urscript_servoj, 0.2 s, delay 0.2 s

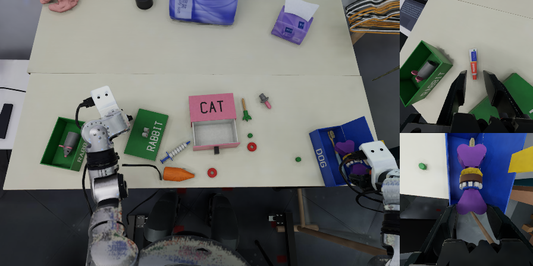R joints -75 -88 78 26 37 52 54, 280 -403 114, 22 -16 -96, 37 -90 23, 51. L joints -40 29 20 14 -75 72 83, 323 321 60, 34 48 -81, 65 -74 -17, 30. Camera 146 34 691, 27 2 -96, 19 -98 3
servoj([-1.3083, -1.5438, 1.3646, 0.4474, 0.6434, 0.9015, 0.9360]) # right
rq_move(97) # right
servoj([-0.7019, 0.5097, 0.3538, 0.2514, -1.3084, 1.2586, 1.4500]) # left
rq_move(162) # left

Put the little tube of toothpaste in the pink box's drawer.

rq_move(224) # right
servoj([-0.7197, 0.5081, 0.3535, 0.2753, -1.3016, 1.2503, 1.4492]) # left
rq_move(165) # left
